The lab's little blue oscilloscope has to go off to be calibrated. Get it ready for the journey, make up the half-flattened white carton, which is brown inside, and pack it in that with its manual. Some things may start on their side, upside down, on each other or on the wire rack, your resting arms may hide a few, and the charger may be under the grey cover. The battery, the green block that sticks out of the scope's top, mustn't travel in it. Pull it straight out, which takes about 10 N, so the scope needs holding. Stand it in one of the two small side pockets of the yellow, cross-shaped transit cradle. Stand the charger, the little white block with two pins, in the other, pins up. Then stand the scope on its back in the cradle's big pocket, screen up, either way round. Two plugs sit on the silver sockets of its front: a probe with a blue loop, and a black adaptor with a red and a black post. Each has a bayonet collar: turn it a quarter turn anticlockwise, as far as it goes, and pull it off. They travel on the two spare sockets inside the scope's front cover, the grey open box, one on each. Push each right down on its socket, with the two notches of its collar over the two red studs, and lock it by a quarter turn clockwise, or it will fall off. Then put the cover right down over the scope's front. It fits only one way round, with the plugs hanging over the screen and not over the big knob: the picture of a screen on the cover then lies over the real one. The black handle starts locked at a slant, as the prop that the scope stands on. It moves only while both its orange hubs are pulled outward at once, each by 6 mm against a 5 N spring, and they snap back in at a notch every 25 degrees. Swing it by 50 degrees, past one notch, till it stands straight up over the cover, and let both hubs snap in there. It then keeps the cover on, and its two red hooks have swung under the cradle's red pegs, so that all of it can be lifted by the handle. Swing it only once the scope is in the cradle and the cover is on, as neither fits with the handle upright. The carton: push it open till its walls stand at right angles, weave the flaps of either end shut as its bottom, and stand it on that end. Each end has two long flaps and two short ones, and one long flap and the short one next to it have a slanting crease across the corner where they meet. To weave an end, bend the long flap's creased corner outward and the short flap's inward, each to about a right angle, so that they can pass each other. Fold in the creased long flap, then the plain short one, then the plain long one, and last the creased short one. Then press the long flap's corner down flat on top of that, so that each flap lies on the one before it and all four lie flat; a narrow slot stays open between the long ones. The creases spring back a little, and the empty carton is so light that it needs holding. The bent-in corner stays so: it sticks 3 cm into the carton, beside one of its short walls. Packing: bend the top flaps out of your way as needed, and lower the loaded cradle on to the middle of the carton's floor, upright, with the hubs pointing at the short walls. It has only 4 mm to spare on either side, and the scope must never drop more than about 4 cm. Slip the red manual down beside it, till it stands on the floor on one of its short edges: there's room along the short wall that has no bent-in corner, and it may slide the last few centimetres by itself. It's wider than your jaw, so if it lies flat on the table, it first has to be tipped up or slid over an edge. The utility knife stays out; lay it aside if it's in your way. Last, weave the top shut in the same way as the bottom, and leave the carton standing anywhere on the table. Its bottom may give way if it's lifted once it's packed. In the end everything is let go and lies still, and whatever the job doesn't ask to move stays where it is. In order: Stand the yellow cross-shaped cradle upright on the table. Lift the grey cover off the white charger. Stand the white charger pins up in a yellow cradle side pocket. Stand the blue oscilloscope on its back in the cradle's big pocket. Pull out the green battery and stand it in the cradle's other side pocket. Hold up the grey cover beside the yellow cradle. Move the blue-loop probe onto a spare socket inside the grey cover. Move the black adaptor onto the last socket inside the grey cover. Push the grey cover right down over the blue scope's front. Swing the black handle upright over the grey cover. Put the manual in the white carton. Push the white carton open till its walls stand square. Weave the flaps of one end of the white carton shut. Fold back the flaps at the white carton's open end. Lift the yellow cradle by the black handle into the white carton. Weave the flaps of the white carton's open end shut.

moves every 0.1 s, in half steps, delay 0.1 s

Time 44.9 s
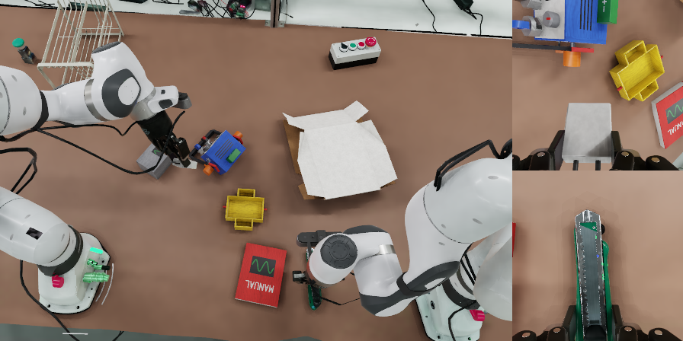C565 R542776295500600500600500501035e606614301 L450736367532587464576453455045e375609309

R496508503 L548498474488492516490
L546502469484488519490
L547504471486492516490
L550508475488492516490
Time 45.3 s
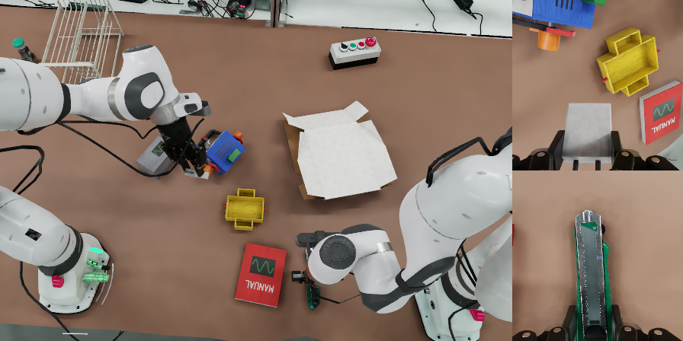C565 R541777295500600500600500501035e604615302 L460736360524586456584459465045e380609315

L543512470483488521490
L545510470487492518490
L550514475488494516490
L547516471488490521490
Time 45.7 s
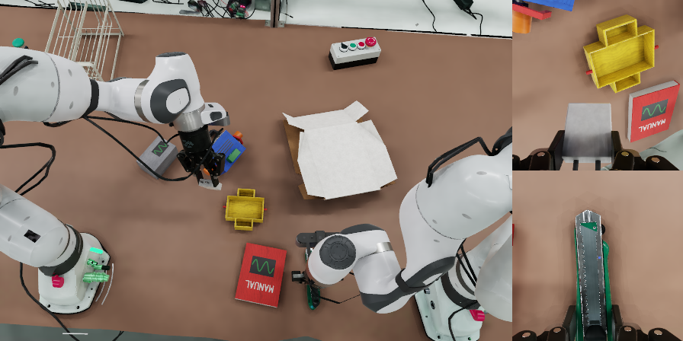C565 R541777295500600500600500501035e604615302 L469738354516584448591468475045e386611323

L548518469489492519490
L550522473490492517490
L546524473489490519490
L545524470489494519490
